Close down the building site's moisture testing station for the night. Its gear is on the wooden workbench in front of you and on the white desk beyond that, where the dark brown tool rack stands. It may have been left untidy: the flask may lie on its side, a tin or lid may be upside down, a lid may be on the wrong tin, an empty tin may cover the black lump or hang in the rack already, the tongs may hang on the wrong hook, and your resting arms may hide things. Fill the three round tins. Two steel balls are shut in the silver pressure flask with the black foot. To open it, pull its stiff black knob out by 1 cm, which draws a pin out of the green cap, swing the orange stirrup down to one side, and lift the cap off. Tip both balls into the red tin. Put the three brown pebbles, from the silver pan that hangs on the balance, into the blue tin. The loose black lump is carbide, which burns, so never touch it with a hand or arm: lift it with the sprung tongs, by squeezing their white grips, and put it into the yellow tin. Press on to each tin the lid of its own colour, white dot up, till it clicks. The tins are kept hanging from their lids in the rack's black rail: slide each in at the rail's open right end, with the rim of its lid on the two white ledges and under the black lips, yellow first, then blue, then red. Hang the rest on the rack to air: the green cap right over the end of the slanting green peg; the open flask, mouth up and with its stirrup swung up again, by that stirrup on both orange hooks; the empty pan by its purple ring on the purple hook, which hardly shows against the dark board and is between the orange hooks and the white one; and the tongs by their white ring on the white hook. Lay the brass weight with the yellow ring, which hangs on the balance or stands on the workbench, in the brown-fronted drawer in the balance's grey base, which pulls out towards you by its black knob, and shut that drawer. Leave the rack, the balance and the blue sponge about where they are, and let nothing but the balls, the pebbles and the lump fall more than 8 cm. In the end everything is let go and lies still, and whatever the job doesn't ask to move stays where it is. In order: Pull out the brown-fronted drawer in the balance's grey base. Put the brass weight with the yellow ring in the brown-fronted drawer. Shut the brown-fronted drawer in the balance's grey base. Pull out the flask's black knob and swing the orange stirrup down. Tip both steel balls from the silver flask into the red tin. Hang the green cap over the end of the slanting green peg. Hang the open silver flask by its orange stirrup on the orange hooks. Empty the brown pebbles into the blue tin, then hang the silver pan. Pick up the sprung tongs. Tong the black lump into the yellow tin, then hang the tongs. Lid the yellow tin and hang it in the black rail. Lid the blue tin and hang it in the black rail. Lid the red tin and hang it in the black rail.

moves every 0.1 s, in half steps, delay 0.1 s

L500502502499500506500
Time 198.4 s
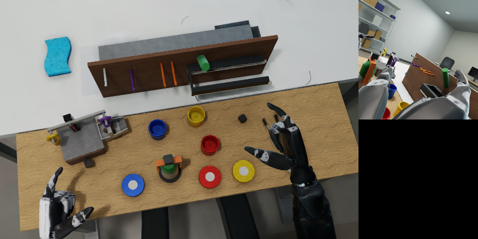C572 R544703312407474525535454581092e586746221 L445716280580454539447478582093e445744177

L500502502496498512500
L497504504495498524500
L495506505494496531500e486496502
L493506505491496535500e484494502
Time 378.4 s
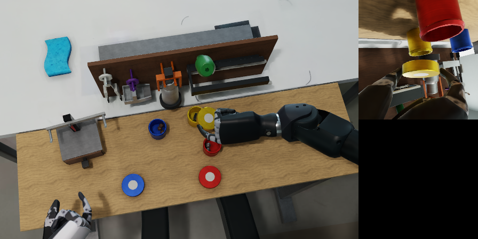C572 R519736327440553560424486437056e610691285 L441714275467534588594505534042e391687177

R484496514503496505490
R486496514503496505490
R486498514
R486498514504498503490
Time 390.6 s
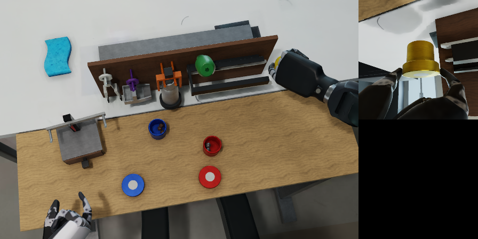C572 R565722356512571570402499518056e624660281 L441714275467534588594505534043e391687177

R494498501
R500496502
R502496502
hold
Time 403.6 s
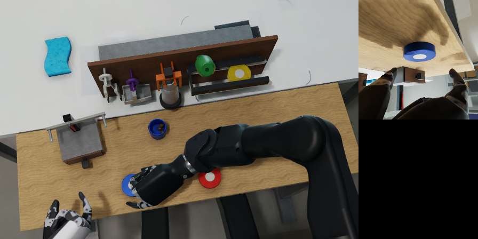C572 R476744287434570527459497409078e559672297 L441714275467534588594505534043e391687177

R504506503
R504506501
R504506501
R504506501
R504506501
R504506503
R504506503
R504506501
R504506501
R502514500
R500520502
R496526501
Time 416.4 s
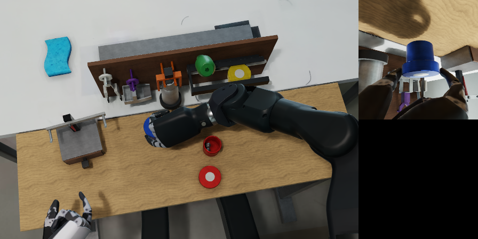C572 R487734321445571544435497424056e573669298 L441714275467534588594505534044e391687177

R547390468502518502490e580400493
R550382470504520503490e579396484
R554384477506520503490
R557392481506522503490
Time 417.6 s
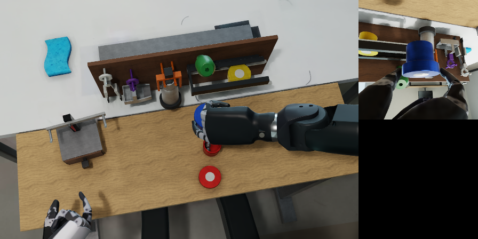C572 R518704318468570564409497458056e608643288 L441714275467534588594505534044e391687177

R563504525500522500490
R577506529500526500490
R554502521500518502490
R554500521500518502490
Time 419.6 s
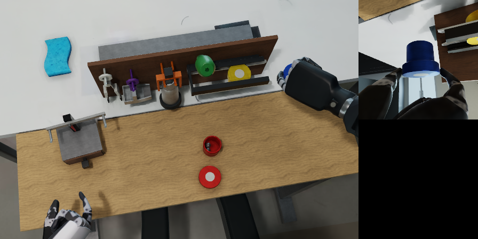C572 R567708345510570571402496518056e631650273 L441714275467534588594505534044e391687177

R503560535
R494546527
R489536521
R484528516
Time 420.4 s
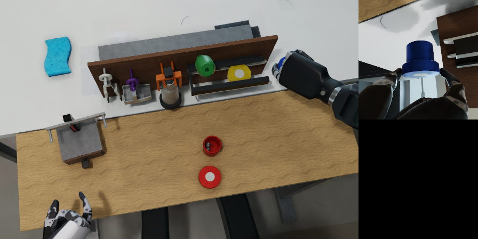C572 R567720355511571570402497519056e626659280 L441714275467534588594505534044e391687177

R485512504
R482510502
R482506500
R490502501
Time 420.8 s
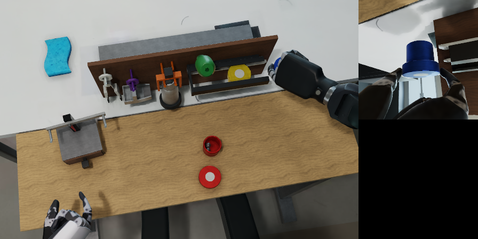C572 R565722355510571570402497518056e624660281 L441714275467534588594505534044e391687177

R496500501
hold
hold
R492500501
R488500500
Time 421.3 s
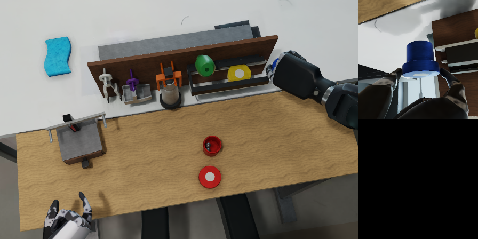C572 R564723356510571570402497518056e623661282 L441714275467534588594505534044e391687177

R480500499
R474500500502500500490
R470500498
R468502496
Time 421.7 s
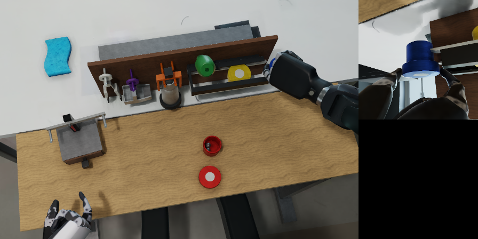C572 R562723356512570570402497519056e622661282 L441714275467534588594505534044e391687177

R472504496
R476502497e495518503
R476502497e498520502
R481510493
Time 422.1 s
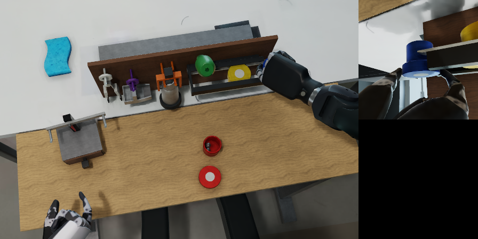C572 R559724356513570570402497520056e621663284 L441714275467534588594505534044e391687177

R481508493
R480502495
R482500498
R486498498
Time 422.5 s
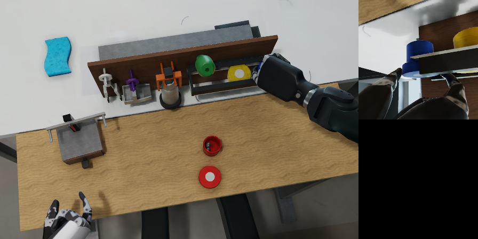C572 R556725355512571570402497519056e620665284 L441714275467534588594505534044e391687177

R486498496
R488498496e500514498
R490498499e502514498
R494504497
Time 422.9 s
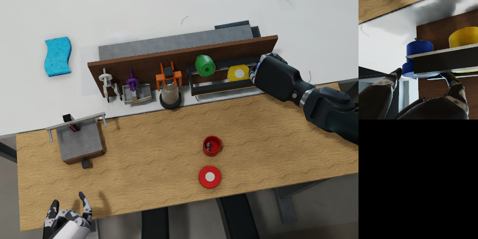C572 R554724355512570570402497520056e619666285 L441714275467534588594505534044e391687177

R496502497
R496500497
R496500497
R496498497
R496498499
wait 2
R496498497
R496498497
hold
R494500499
R492500499
R492500497500498500521
R492500497500498500521
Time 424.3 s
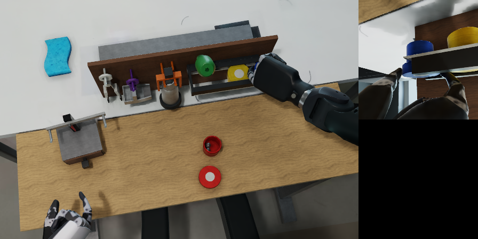C572 R554724355512570570402497519056e619667284 L441714275467534588594505534044e391687177

R494502497500500500516
R496504497500500500505
R496504497
R498502498
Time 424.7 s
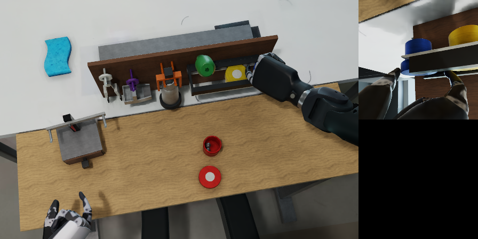C572 R553724355511570571402496519067e619667285 L441714275467534588594505534044e391687177

hold
R498502498498494502500
R498502500495490503500
R502502502493484507500
R506502503491480509500
R509502505488478511514
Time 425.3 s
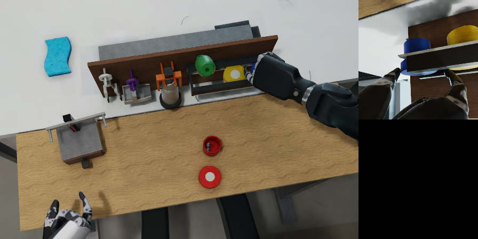C572 R552724355501572570401493509067e619667285 L441714275467534588594505534044e391687177

R511500508488476513514
R511500510488476513507
R511502512488476513500
R501504510488478511500
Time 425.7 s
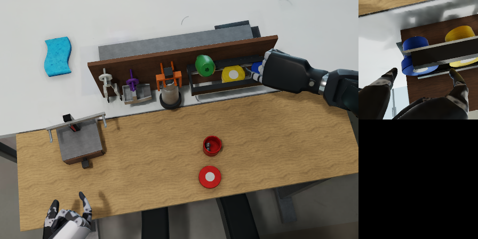C572 R553722355480576562402482491078e618667285 L441714275467534588594505534044e391687177

R495506509491480509500e452498528
R477502503495486505500e456490524
R461488507499494504500
R449484501
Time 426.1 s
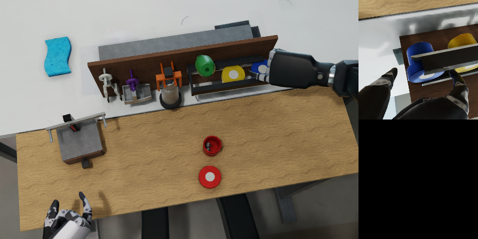C572 R552724356470578555405477481078e611668289 L441714275467534588594505534044e391687177

R456496496
R457498492e476482511
R457496492e474478513
R466488497
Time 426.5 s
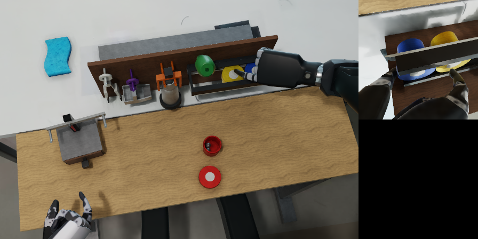C572 R546725355470578554405476482078e608666291 L441714275467534588594505534044e391687177

R466486499
R474494498
R475496495
R480498495e481482507
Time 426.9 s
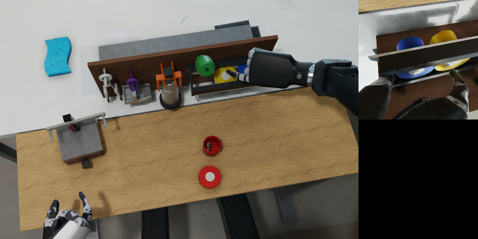C572 R542723355470578555405477480078e606664292 L441714275467534588594505534044e391687177

R480498497e479480509
R474488498
R472492496
R482496498
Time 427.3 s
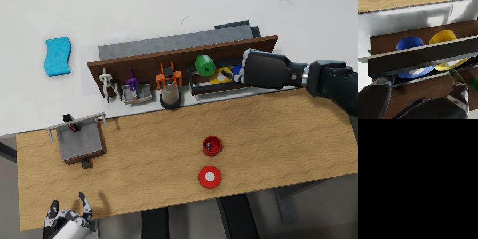C572 R538723354469578555405476480078e603662293 L441714275467534588594505534044e391687177

R488498498
R492500499
R494500499e489490505
R496500499e490490503
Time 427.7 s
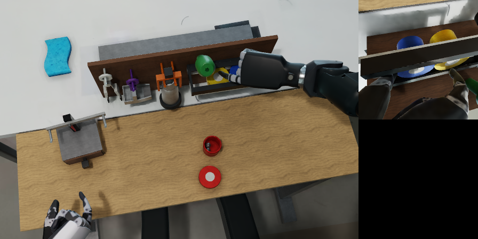C572 R537723354469578554405476480078e602662293 L441714275467534588594505534044e391687177

R492494499
R494494499
R496498499
hold
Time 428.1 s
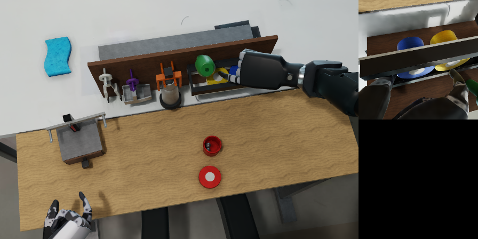C572 R537723354469578554405477480079e602661293 L441714275467534588594505534044e391687177

hold
R504492501
R508486499
R519470491
R530456484
R538442473e542436475
R545436464e549428468
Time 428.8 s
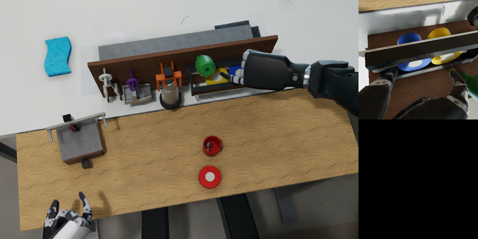C572 R539718350468578553405475479079e605656291 L441714275467534588594505534044e391687177

R532438456504496499500
R523446451506494499500
R509486445508486497496
R498516441506480497500
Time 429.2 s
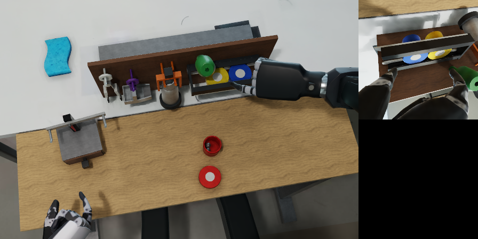C572 R542710340466578553406477474079e612646287 L441714275467534588594505534044e391687177

R493528447505482497500
R487536446503482496500
R484542441503478496500
R482548439503476494500
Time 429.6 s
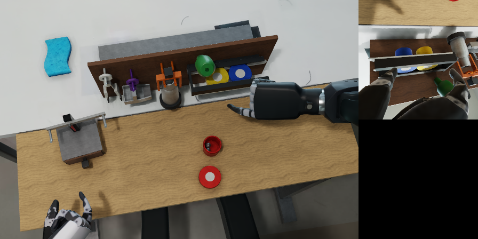C572 R540715328460575552411482458079e614647286 L441714275467534588594505534044e391687177

R487534460501486496500
R485532460500486498500
R483538449505480497500
R478548437503476494500
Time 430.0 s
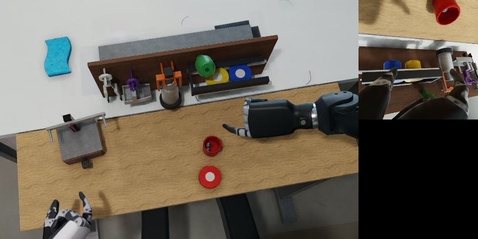C572 R537720321456575550416485448079e613649287 L441714275467534588594505534044e391687177

R486534458499486496500
R483532459501486496500
R480540451505480495500
R478548437503476494500
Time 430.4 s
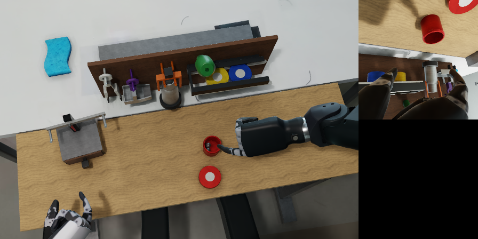C572 R534726312452574546423489437079e611651288 L441714275467534588594505534044e391687177

R486532458501486496500e497526506
R486532458501486496500e497530506
R487542450501482496500
R485546444501480494500
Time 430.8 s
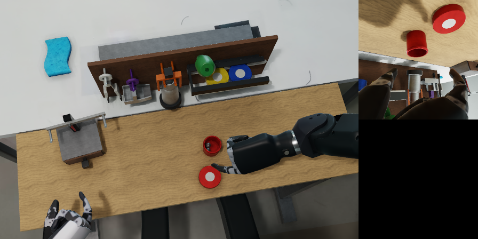C572 R530732303448574543431493428079e609655290 L441714275467534588594505534044e391687177

R486534458501486496500
R484530468500488498500
R487530474500490498500
R491530477501492496500e498530502
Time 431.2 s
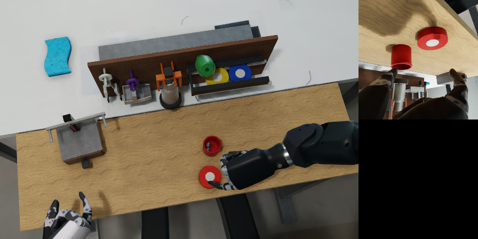C572 R527738296445574538439496421079e606659292 L441714275467534588594505534044e391687177

R493524481500494498500e502528500
R498524482496496497500
R502524484499496496500
R500516488
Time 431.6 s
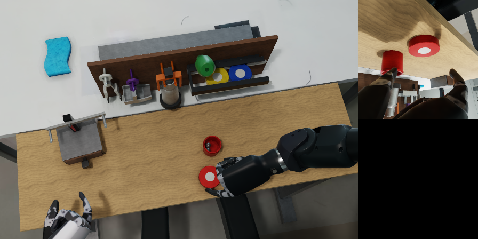C572 R525742292444574536443497418079e605663292 L441714275467534588594505534044e391687177

R499516492500498498500
R499518496
R499520496
R500516498e504518499
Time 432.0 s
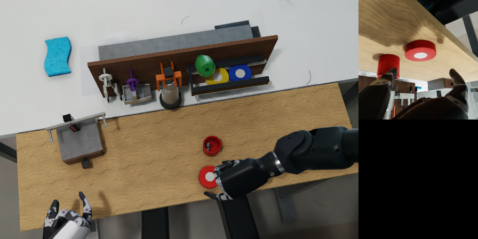C572 R525743292444575536444497417079e604665293 L441714275467534588594505534044e391687177

R502510498e506514497
R506508499
R508508499
R506506501
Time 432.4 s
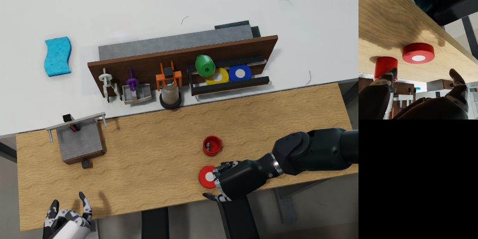C572 R524744291443575535444497417079e604667292 L441714275467534588594505534044e391687177

R506506501
R504504501
R504504501
R504504501
R504502501
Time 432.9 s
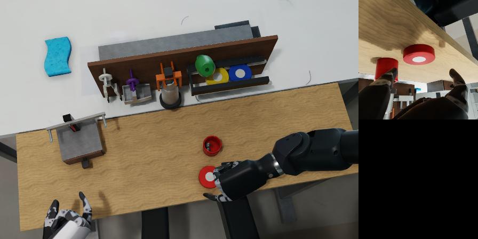C572 R524745291444575535444497417078e604667292 L441714275467534588594505534044e391687177

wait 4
R495514503
R491524505
R490526503
R490516497
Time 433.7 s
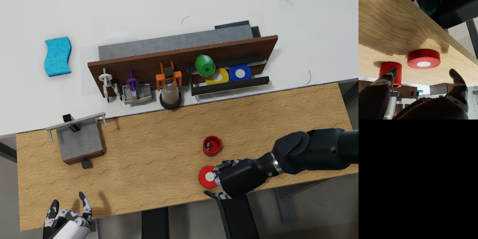C572 R525748293446576537443499418078e604669293 L441714275467534588594505534044e391687177

R488510498
R488510500
R488512500
R488512498
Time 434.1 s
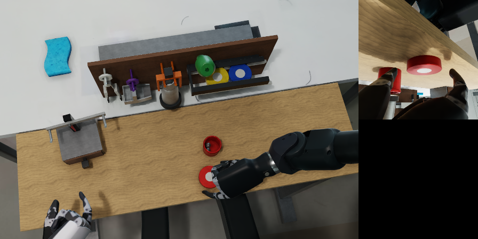C572 R524751293446576536443499418078e602671293 L441714275467534588594505534044e391687177

R488512498
R488510498e498522498
R490504499500496502460e500516498
R499506496498498500460
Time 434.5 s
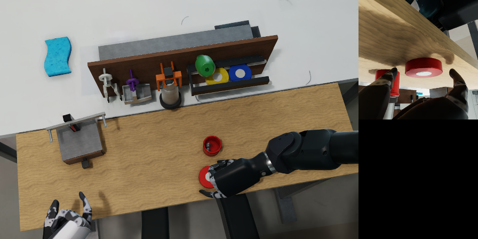C572 R522752294444575536444498417067e601674293 L441714275467534588594505534044e391687177

R501506496498500500460
R501504496498500500460
R501504494498500500460
R501504496
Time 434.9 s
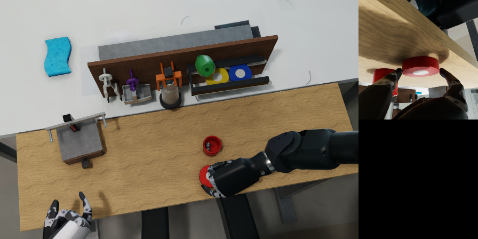C572 R522752294444574536444498417056e602674293 L441714275467534588594505534044e391687177

R501504496
R501504494
R501504494
R501504496
R501504496
R501504494
R501504496
R501504496
R501504494
R501504496
R501504496
R501504494
R501496496
R501488496
R500464500
R499440506500502502490
R499412520505506509490
R502398531507510511490
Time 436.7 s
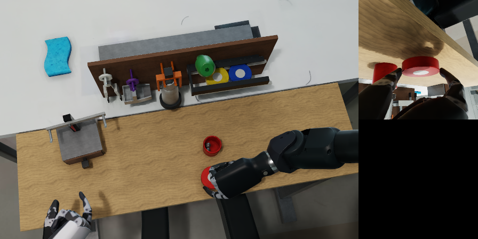C572 R522746293444575535444496417056e603670292 L441714275467534588594505534044e391687177

R507406537506512513490
R509418542506514515490
R512458548507518519490
R509488550507520521490
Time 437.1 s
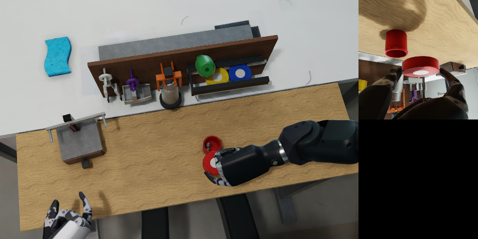C572 R523731299441569542437494422056e609662290 L441714275467534588594505534045e391687177

R510508532502514512490e526542487
R509520519501510510490e522548487
R512526518499512510490
R510528515499510510490
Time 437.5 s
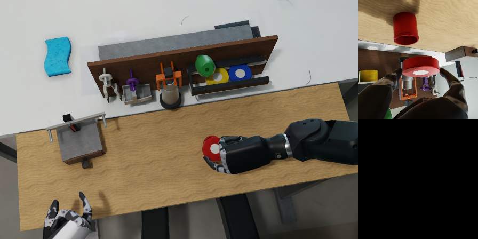C572 R523730307439561550431490428056e613668288 L441714275467534588594505534045e391687177

R504518513501508510490
R500512512501506508490
R497508506499504506490e510536489
R497506508501504506490e512538487
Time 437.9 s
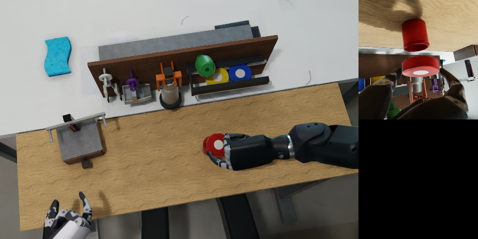C572 R525733310438557554428487432056e615673287 L441714275467534588594505534045e391687177

R505520505497504506490
R507524505497504504490
R499510504
R494500499e505518493
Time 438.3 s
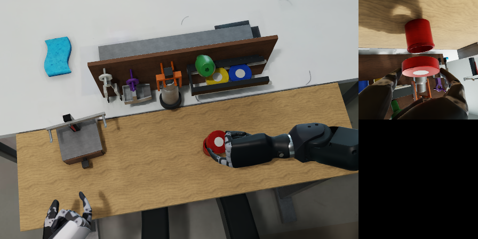C572 R526736312439556556426486434056e617678285 L441714275467534588594505534045e391687177

R494496499e505514495
R501504496
R501506494
hold
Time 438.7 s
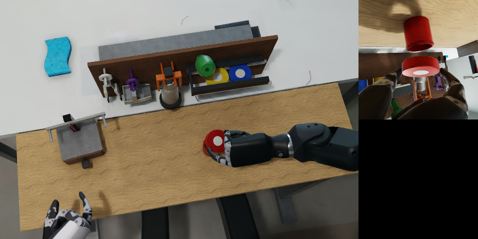C572 R525735312438554556427485434056e617680284 L441714275467534588594505534045e391687177

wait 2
R498506498
R498516498500500502490
R496526497
R495532495501500504490
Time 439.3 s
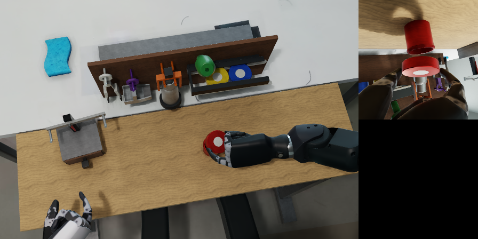C572 R525737312438554557426485434056e617682284 L441714275467534588594505534045e391687177

R495528495e500542488
R495526493e502540486
R495524493
R491518495
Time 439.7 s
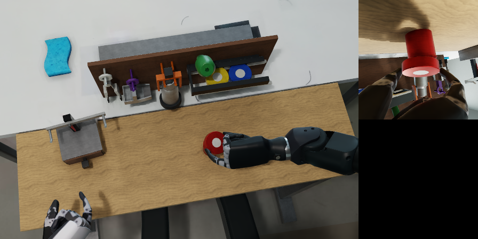C572 R525741312437553558427485434056e616687282 L441714275467534588594505534045e391687177

R484506502496500497490
R483502504497500495490
R486500502495500489490
R488498502492500483490
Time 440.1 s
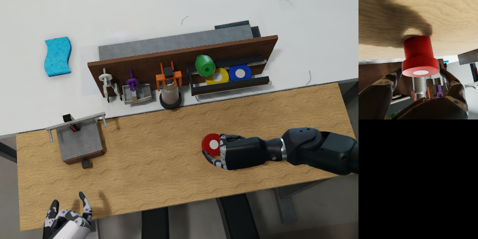C572 R523743312439555556426485434056e615688283 L441714275467534588594505534045e391687177

R490498503491498479490
R490498503493498479490
R488496502494498481490e479476517
R488498502494498481490
